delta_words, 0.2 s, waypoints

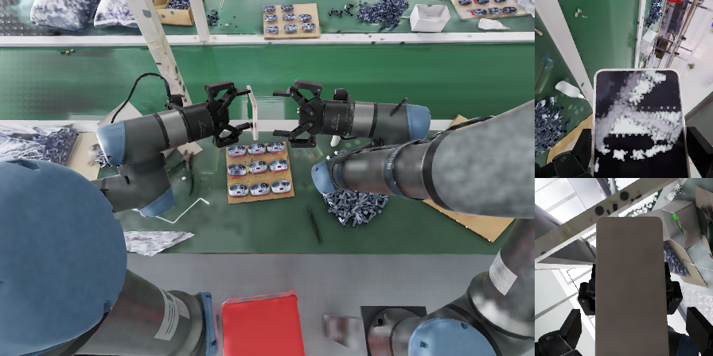R 7 487 404, -97 11 19, 0 86 -51, 88. L -51 507 437, 79 31 54, -1 -86 51, 78. Camera 759, -1 90 44, 100 1 0

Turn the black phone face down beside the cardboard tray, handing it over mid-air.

R left 30 down 5 away 5 cw 1 tipright 1 L right 0 tipaway 0 close 40
